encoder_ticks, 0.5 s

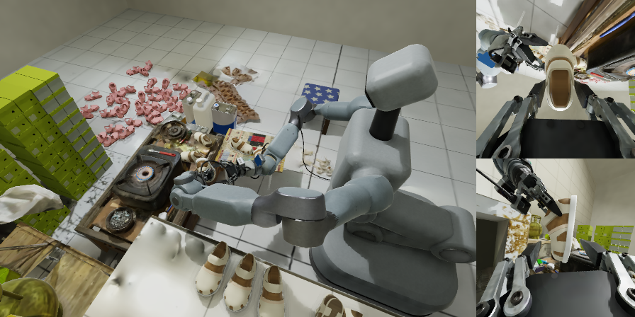R joints -5 69 -69 85 38 31 36, 565 188 213, 65 70 30, 67 -71 19, 79. L joints -71 -44 130 -78 79 -7 -56, 583 216 267, 26 -73 -63, 87 46 -17, 53. Camera 220 738 1093, 24 -59 -77, -93 -37 0
1995,2837,1263,3017,2484,2400,2460,79,1235,1549,3522,1165,2952,1969,1414,53

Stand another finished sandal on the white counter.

1935,2748,1285,3117,2442,2372,2477,80,1175,1530,3551,1203,3050,1969,1324,11
